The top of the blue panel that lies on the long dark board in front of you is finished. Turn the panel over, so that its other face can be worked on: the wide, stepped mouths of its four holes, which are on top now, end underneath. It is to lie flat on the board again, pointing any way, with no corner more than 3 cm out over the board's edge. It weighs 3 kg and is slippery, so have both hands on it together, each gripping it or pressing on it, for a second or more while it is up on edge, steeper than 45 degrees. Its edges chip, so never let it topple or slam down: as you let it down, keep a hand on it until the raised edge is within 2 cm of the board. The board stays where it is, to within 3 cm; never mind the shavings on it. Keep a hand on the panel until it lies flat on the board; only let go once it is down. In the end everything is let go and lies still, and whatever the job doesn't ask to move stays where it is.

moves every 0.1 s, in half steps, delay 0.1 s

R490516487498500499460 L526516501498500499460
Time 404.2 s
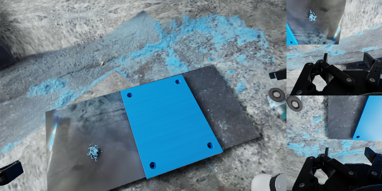C559 R620621346483588545407500464086e658580200 L414619268481587546406498466086e479581131

R481532474497502497460 L552530501496500498460
R481532474497502497460 L552528501496500498460
R482528477497502497460 L546524500498500499460
R482528477496500498460 L552528501496500498460
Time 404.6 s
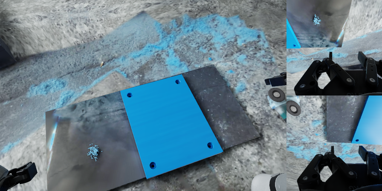C559 R617627342485589543406501465053e658582198 L422624268482588544406498466056e479583129

R476536470495500496460 L565536502496500498460
R477536468497502497460 L561536501495500498460
R477538468495502496468 L559536500495500498462
R479538469495502496478 L561534501495500498471
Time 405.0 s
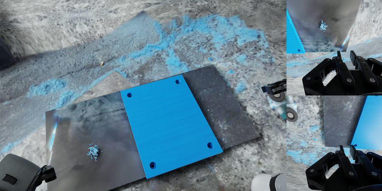C559 R612635336488591540406503465012e659585196 L435631269484590540406498467019e478585127

R479538469495502496488 L563534501496500498481
R479538469495502496500 L561536501496500498490
R477538468495502496500 L560536502496500498500
R477536468495502496500 L560536502495500498500
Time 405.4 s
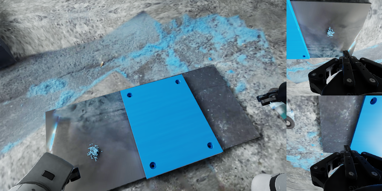C559 R608643330492593537406505466000e661587195 L448639269485591537406498467000e475585126

R477538468496502494500 L560536502495500498500
R479538469496500494500 L560536502495498498500
R481538470495502496500 L559536504495498496500
R481538470495502496500 L560538502495500498500
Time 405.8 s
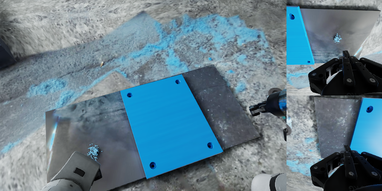C559 R603651322496595532406507467000e654592191 L461647269487594533406498467000e471582128

R480538471496502494500e262624401 L559538504495502498500
R485542474498502495500e243664398 L560538502495500498500
R490546474499502493500e284676420 L560538502495500498500
R477554468496502494500e375638462 L559538504495500498500
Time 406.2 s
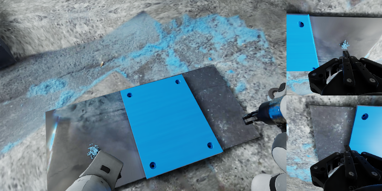C559 R600659317501595530406511469000e635606183 L474656269488595529405498467000e469576133

R471546467495500496500 L559538504495500498500
R472538464493498497500e528522491 L558540502493500497500
R480542467493502495500e536506494 L558538502493500497500
R482542470494504493500 L559538504493500497500
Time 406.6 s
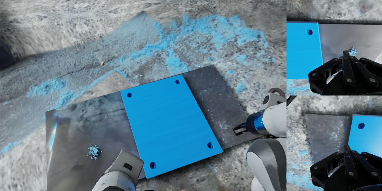C559 R596667311504596526406513468000e625620179 L484663269490596524405498468000e468569140

R483542473494502493500 L559540504493500497500e517466551
R482542472494502493500 L558540502493500497500e520468553
R482542470493502495500e533454506 L556540503493500497500
R483544469492502492500e529446508 L556542503493500497500
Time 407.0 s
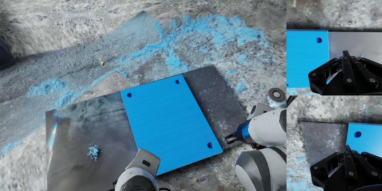C559 R593675305510597522406516469000e630618179 L496671269492598519405498468000e471562152

R482544470492502492500 L557544503491500496500
R487542475493504490500 L554542502491500496500
R487542475492504492500 L556544503489500495500
R486544472491504491500 L554544502491500496500
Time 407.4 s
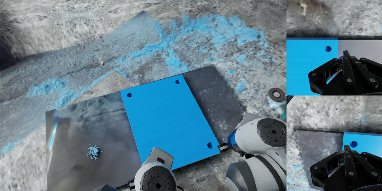C559 R590684298516598516407520469000e632611180 L508680269495599512405499469000e473556167

R488544473491502491500 L551548503489500495500
R488542477491502490500 L548546501489500495500
R493538482492504492500 L543544501489500495500
R494526489493502495500 L527530503493500497500
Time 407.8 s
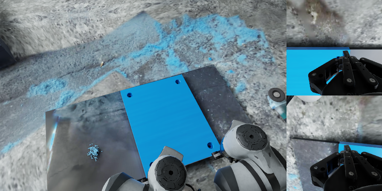C559 R588692293522597509408524470000e629607182 L518690269499600504405500469000e474553183

R498522490 L517526501
R500520491e504512495 L513524499498500499500
R500520491e510516493 L514526498
R501516492 L510522502
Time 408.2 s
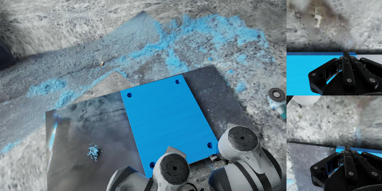C559 R587696291523597507408524469000e627606182 L521695268500600501405500469000e474552193

R501512492 L508516501
R502512495 L509514500
R502512496 L506512501498500499500
R500512496 L506514501
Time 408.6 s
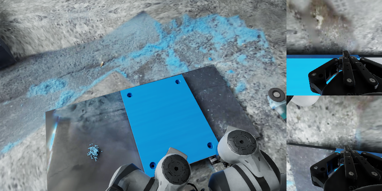C559 R588699290523597507408524469000e628608181 L522698268500600501405500469000e473553199

R501510494e506512496 L506514501
R500508496e507516494 L506508501
R501504498
hold
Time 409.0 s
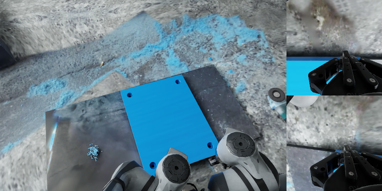C559 R587700289523597508408524469000e628609181 L523700268501600500405501469000e472553203

hold
hold
R497518501 L495518502
R495536502502502501500 L492536503499498502500
R494542508 L495544507
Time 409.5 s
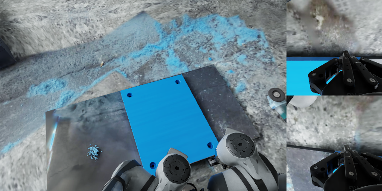C559 R587704289523597508408524470000e626610181 L522704268499600500405499468000e470554209

R495536511 L499538513
R494522513 L498520514
R496514514 L500512511
R494506513 L497504512
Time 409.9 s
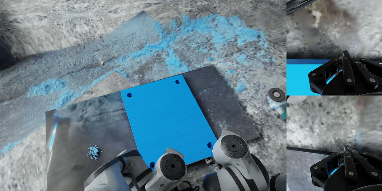C559 R586708291523597508408524471000e621610182 L521708271499600500405499468000e466556219

R495504511 L497502512
R494502513 L498502510
R496502514 L498502510
R496502514e477512503 L498502510
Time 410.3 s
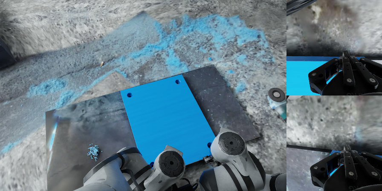C559 R585709293523597507408524470000e617611183 L521709273500600500405500468000e466557220

R495500515e479514502 L496502514
R496498520 L495500517
R493498525 L495498522
R492498527 L494498524
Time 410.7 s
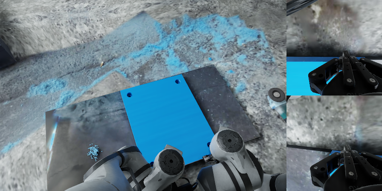C559 R585709294523597506408524470000e615612183 L521709273500600499405499468000e465557222

R492498527 L493498525
R492498527 L493500525
R492498527 L491498525
R493498530 L491498525
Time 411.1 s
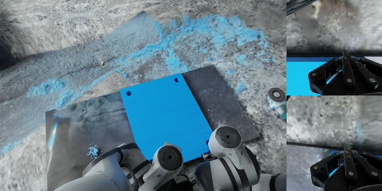C559 R584709297523597506408524470000e610612185 L520709276500600499405499468000e465558223

R493498530503498499500 L491498526
R493498530 L493498525
R492498529e473516508 L493498525
R492498529e475518507 L493498525
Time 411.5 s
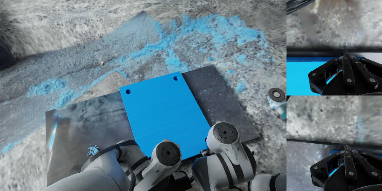C559 R583709300524597506408524470000e606613186 L519709279500600499405499468000e464558224

R492498527 L493500525
R492498527 L491500525
R492498527 L491500526
R492498529 L491498526
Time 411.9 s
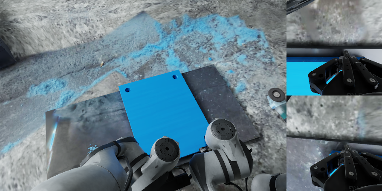C559 R583709303524597506408524470000e602614187 L518709282500600499405499468000e463559226

R492498529 L492498527
R492498529 L492498527
R492498529 L492498527
R492498527 L491498525
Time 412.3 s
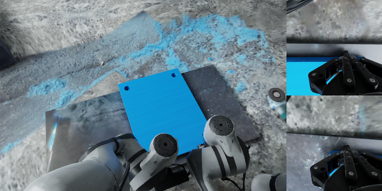C559 R582709306523597506408524470000e598615190 L517709285500600499405499468000e463560227

R492498527504498500500 L491498525
R493498530 L491500526
R493498530 L492500527500498500500
R492498529 L492500527
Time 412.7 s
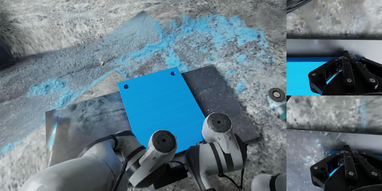C559 R581709309524597507408524469000e596615191 L517709287500600499405499468000e462560228

R500500500500500500500 L500500500
R500500500 L500500500500500500500
hold
hold
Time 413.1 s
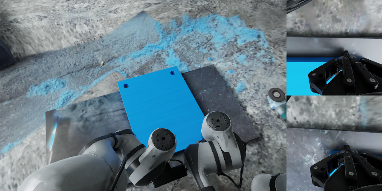C559 R581709309524597507408524469000e595616191 L516709288499600499406499467000e462560229

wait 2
R500500504 L501502503
R499500508 L499500508
R496500514 L497500512
R495500517 L495498515
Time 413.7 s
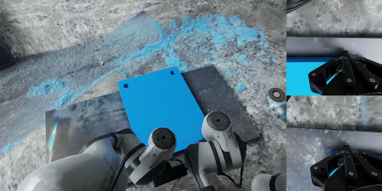C559 R581709309524597506408524469000e594615192 L517709288499600498405498467000e462561230

R494498519 L495498517
R492498523 L495496522
R491498525504498500500 L494496524503500499500
R500500500500500500500 L500500500500500500500
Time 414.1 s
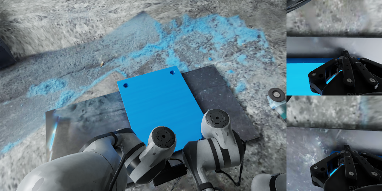C559 R581709310524597505408524469000e592615193 L517709289500600498405499467000e462561230

L500500500
R502500496
L501498503
hold
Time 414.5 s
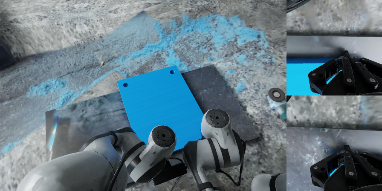C559 R581709310524597505408524469000e592615193 L517709289499600497405498468000e462561230

R498500504 L498500504
R497500507 L497498507
R495500511502498501500 L495498511503500499500
R495500515 L494498513
R495498515 L494498513
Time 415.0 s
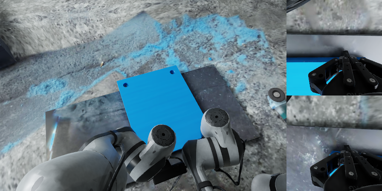C559 R581709310524597505408524469000e591615194 L517709289500600498405499468000e462561230

R494498519 L493496516
R493498521504498500500 L492496518504498500500
R491498520506498501500 L493496516
R493498516506498501500 L494496513
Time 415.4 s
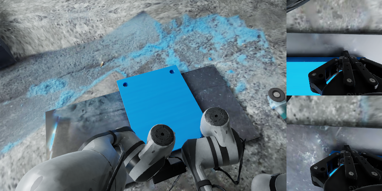C559 R580709312524597505408524469000e591615194 L516709290500600498406499467000e461561230

R494498513506498501500 L493496510
R494498513 L493496510
R493498512 L493496510
R493498512 L493496510
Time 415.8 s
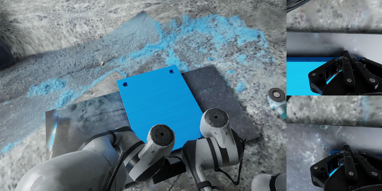C559 R580709312524597507408525468000e591615194 L516709290500600498406499467000e461561230

R493498512 L493496510
R493498512 L493496510
R493498512 L493496510
R493498512 L493496510
R493498512 L493496510
R493498512 L493496510
R493498512 L493496510
R493498512 L493496510
R493498512 L493496510
R493498512 L493496510
R493498512 L493496510
R493498512e495474511 L493496510
R493498512e496446520 L493496510
R493496512e496424529 L493496510
R495496511e496426533 L494496508
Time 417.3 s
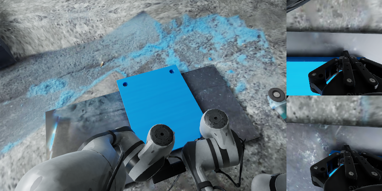C559 R580709312524597507408525468000e592608196 L516709291500600499406499467000e461561230

R497496512e498434534 L496496509
R498498510e502436536 L497498507
R499498508e503436538 L498498505
R499498508e504438541 L498498505
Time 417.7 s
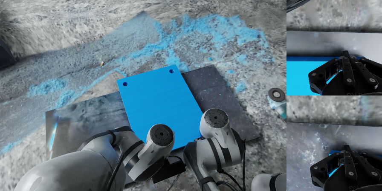C559 R580709312523597507408524468000e592594203 L516709291500600499406499467000e461561230

R499498508e505440544 L498498505
R499496508e508440547 L498498505
R499496508e509442550 L498498505
R499496508e511444551 L498498505
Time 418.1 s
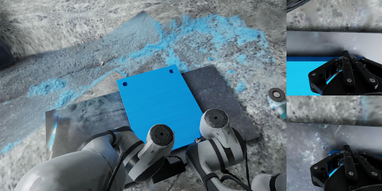C559 R580709312523597507408525468000e594582212 L516709291500600499406499467000e461561230

R499498508e512448551 L498498505
R499498508e515450555 L498498505
R498498510e517452556 L498498505
R498496510e519454556 L498498505
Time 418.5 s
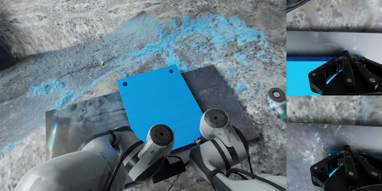C559 R580709312523597507408525468000e598570223 L516709291500600499406499467000e461561230

R498496510e521456557 L498498505
R498496510e524458559 L498498505
R498496510e526462560 L498498505
R498496510e528464560 L498498505
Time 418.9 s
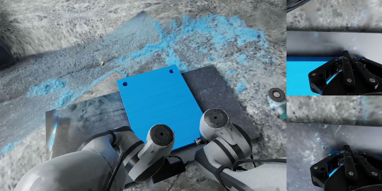C559 R580709312524597507408525468000e603563233 L516709291500600499406499467000e461561230

R498496510e530468561 L498498505
R498496510e532470562 L498498505
R498496510e532474560 L498498505
R498496510e534478561 L498498505
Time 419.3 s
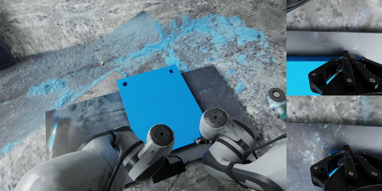C559 R580709312524597507408525468000e609557246 L516709291500600499406499467000e461561230

R498498510e534480561 L498498505
R498498510e538484563 L498498505
R498496510e539486561 L498498505
R496496509 L498498505
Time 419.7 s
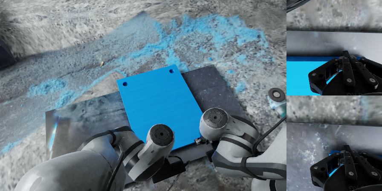C559 R580709312524597507408525468000e615554256 L516709291500600499406500467000e461561230

R497496507 L498498505
R497496507 L498498505
R497496507 L498498505
R497496507 L498498505
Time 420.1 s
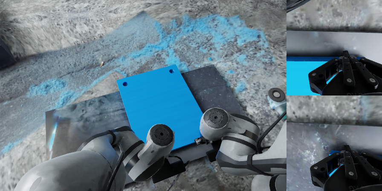C559 R580709312523597508408525469000e617553260 L516709291500600499406500467000e461561230

R497496507 L498498505
R497496507 L498498505
R497496507 L498498505
R497496507 L498498505
R497496507 L498498505
R497498507 L498500504
R498498505
R498498505
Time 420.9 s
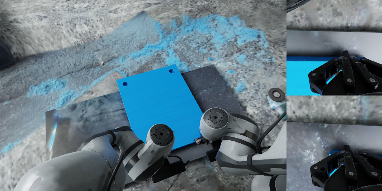C559 R579709312523597508408525468000e617553259 L516709291500600499406500467000e461561230

R498498505
R498498505
R498498505
R498498505
R499474506497506501500 L497478501499496497500
R502452505496510500500 L498456499496492494500
R499444506489520495500 L495446498485484489500
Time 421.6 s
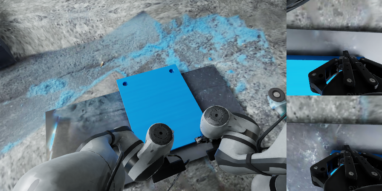C559 R580705313523597505407524472000e618553257 L515705292502600498407501464000e461560228

R501456507485530494500 L496454494477478488500
R508472512476536494500 L502468490472478483500
R505474518480534496500 L502470495476478485500
R502474516482532492500 L499470493476478485500
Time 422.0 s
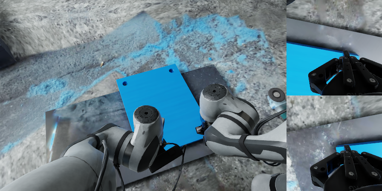C559 R580696317526596488403525492000e619553257 L513696293513598484415503447000e459557223

R501474518482532492500 L497468497476476485500
R502478529481534494500 L496470500474476484500
R501480533481534494500 L495472502474478484500
R500482535482532492500 L494476504475478482500
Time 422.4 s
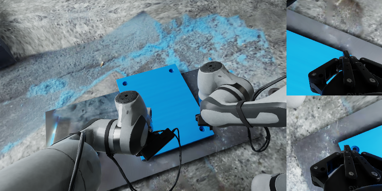C559 R580691324524592470405529514000e623553271 L510690294527592472426501432000e455558224

R497482536482532492500 L492478508477476483500
R497486542481532494500 L490480507476476485500
R496488544481532494500 L491480509476476485500
R494488548482532492500 L490482513477478483500
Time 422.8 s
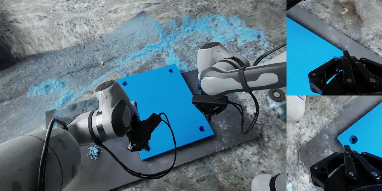C559 R580687333518587454412536533000e631558291 L506685298542583464441496420000e449560228

R494488548482532492500 L489482515477478483500
R489490550481532494540 L488484517474476484540
R490492552481532494540 L489484519474476484540
R487494553481532494540 L487486520477476483540
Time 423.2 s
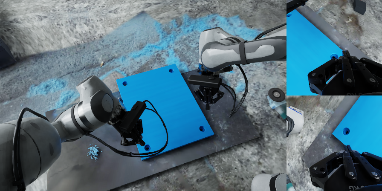C559 R578685345508580440424544549013e637567307 L501682302558572460455487411011e441564232

R485494554481532494540 L487486520477476483540
R482496555481532494540 L487488520477478483540
R484498556479532493540 L488488523477478483535
R483498558479532493540 L486490527476476485526
